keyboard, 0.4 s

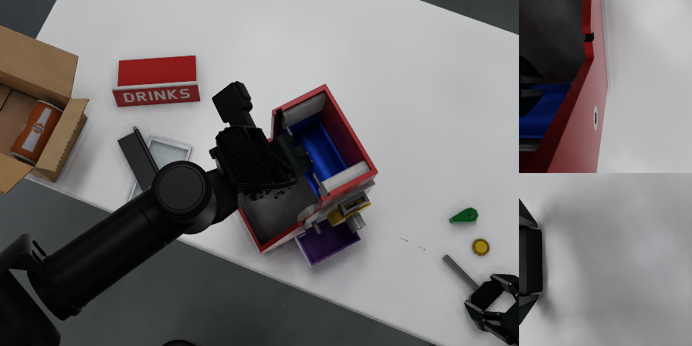R 379 1060 65, -42 78 46, -74 0 -67, 60. L 67 957 263, 45 86 23, 76 -50 40, 6. Camera 1075, 0 97 25, 100 0 0

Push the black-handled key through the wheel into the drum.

R> r22 x10 L> x6
